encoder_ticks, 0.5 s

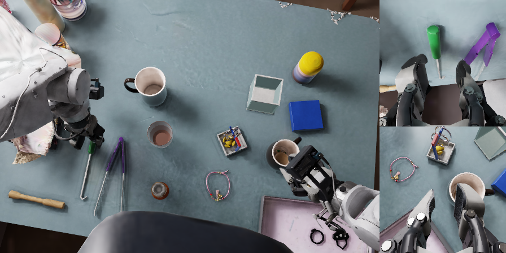R joints -16 -4 -13 -118 -30 -15 9, 344 -215 143, 41 65 -64, 83 -56 -4, 27. L joints 17 -41 6 -80 -11 26 -73, 336 287 47, -31 -9 -95, 0 -100 9, 38. Camera 189 -6 1039, 23 4 -97, 17 -99 0
1863,2008,1897,704,1710,1875,2151,27,2246,1577,2111,1137,1922,2346,1223,38

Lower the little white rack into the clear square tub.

1935,1781,1953,671,1894,2191,2531,26,2256,1684,2068,915,1954,2312,1393,38
